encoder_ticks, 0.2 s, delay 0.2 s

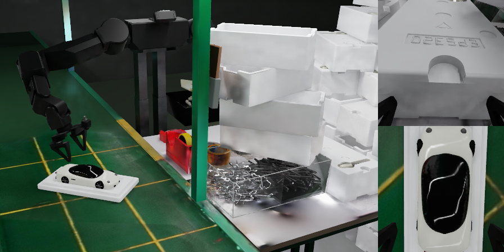R joints -40 72 51 -74 -64 48 48, 401 -463 118, 24 28 -93, 75 -66 0, 98. L joints 16 -24 1 70 27 -7 -18, 568 390 68, 95 0 -32, 3 -100 8, 99. Camera 1963 -721 793, -86 38 -35, 41 91 0
1598,2866,2632,1204,1323,2598,2591,98,2234,1772,2059,2847,2357,1964,1842,99

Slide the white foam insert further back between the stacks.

1598,2866,2632,1204,1323,2598,2591,100,2249,1774,2054,2831,2355,1962,1846,99
